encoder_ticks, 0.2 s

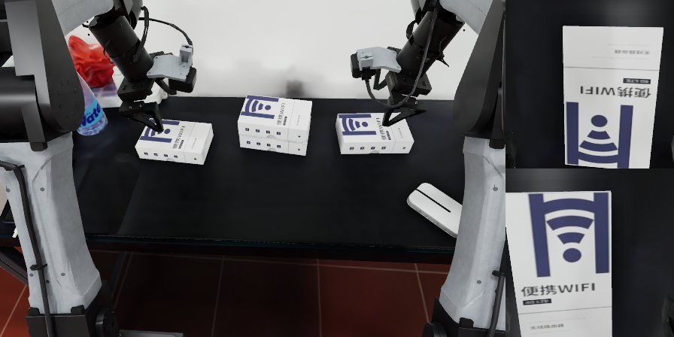R joints -4 132 121 -76 -15 -96, 463 -217 90, 7 25 -97, 100 3 8, 98. L joints 4 122 108 -74 15 98, 425 215 103, 6 -25 -97, -99 7 -8, 98. Camera -88 -4 548, 63 6 -77, 6 -100 -3
2007,3548,3429,1180,1880,959,98,2092,3439,3281,1211,2218,3164,98

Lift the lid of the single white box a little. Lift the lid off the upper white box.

2011,3548,3396,1189,1877,952,98,2091,3444,3255,1208,2219,3186,98
